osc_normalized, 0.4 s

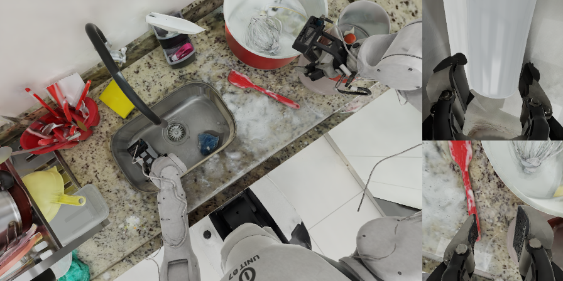R 419 -416 367, 50 17 -85, 40 -92 5, 40. L 458 144 35, 31 29 -90, 18 -95 -24, 54. Camera 355 -72 937, 5 -3 -100, -56 -83 0

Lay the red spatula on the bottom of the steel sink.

[0.024, 0.212, -0.188, -0.076, 0.001, 0.057, 0.33, 0.053, -0.008, 0.087, 0.020, -0.092, -0.025, 0.79]
